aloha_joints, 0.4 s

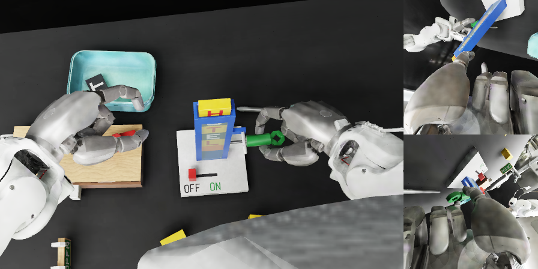R joints 81 -47 -31 91 -73 -35 -6, 415 -96 76, 5 61 -79, -100 8 0, 16, tips -42 -84 194, -42 -109 196, -24 -79 96, -4 -83 91, 16 -88 80. L joints 73 -63 -4 102 -68 -15 4, 438 109 220, 3 -77 -63, 100 4 0, 32, tips -45 74 197, -44 114 197, -25 76 99, -5 79 94, 14 82 84. Camera 191 54 871, 31 -5 -95, -17 -99 0
[1.282, -1.104, -0.066, 1.786, -1.194, -0.263, 0.072, 0.34, -0.045, 0.074, 0.197, -0.044, 0.114, 0.197, -0.025, 0.076, 0.099, -0.005, 0.079, 0.094, 0.014, 0.082, 0.084, 1.407, -0.817, -0.549, 1.589, -1.275, -0.613, -0.111, 0.17, -0.042, -0.084, 0.194, -0.042, -0.109, 0.196, -0.024, -0.079, 0.096, -0.004, -0.083, 0.091, 0.016, -0.088, 0.080]

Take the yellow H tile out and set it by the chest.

[1.415, -1.029, -0.026, 1.927, -1.204, -0.134, -0.141, 0.36, -0.045, 0.074, 0.197, -0.044, 0.113, 0.197, -0.025, 0.076, 0.099, -0.005, 0.079, 0.094, 0.014, 0.082, 0.084, 1.407, -0.817, -0.549, 1.589, -1.275, -0.613, -0.110, 0.10, -0.042, -0.083, 0.194, -0.042, -0.109, 0.196, -0.024, -0.079, 0.096, -0.004, -0.083, 0.091, 0.016, -0.088, 0.080]
